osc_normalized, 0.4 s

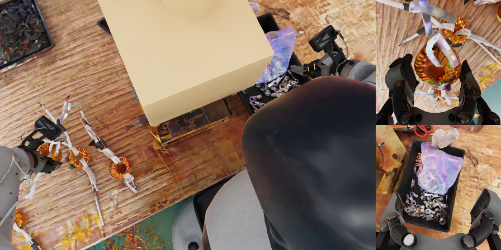R 353 -345 222, 77 22 -60, 25 -97 -3, 121. L 421 470 136, 15 -16 -98, -87 -48 -6, 74. Camera 147 136 1174, 17 -8 -98, -44 -90 0

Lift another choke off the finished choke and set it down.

[0.000, 0.000, 0.000, 0.000, 0.000, 0.000, -1.00, -0.056, 0.117, -0.025, 0.042, -0.010, 0.467, 0.45]
